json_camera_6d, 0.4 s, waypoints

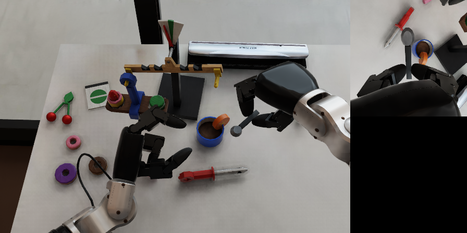R 134 -2 684, -32 49 81, -67 -72 18, 7, tips -12 72 122, -11 87 120, -48 37 56. L 13 35 652, 98 -20 -9, -19 -98 6, 31, tips 23 66 122, 26 106 128, 51 42 48. Camera 708, -4 -50 -87
{"right": {"position": [0.134, -0.002, 0.684], "rotation": [-0.676, 0.486, -0.554, -0.666, -0.725, 0.177], "gripper": 0.007, "thumb": [-0.012, 0.072, 0.122], "index": [-0.011, 0.087, 0.120], "middle": [-0.048, 0.037, 0.056]}, "left": {"position": [0.013, 0.035, 0.652], "rotation": [0.105, 0.045, 0.993, -0.195, -0.979, 0.065], "gripper": 0.031, "thumb": [0.023, 0.066, 0.122], "index": [0.026, 0.106, 0.128], "middle": [0.051, 0.042, 0.048]}}

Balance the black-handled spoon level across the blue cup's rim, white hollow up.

{"right": {"position": [0.105, -0.002, 0.665], "rotation": [-0.517, 0.213, -0.829, -0.462, -0.885, 0.061], "gripper": 0.000, "thumb": [-0.012, 0.072, 0.122], "index": [-0.011, 0.088, 0.121], "middle": [-0.048, 0.037, 0.056]}, "left": {"position": [0.016, 0.035, 0.649], "rotation": [0.106, 0.037, 0.994, -0.186, -0.981, 0.056], "gripper": 0.022, "thumb": [0.022, 0.069, 0.121], "index": [0.026, 0.103, 0.127], "middle": [0.051, 0.043, 0.048]}}
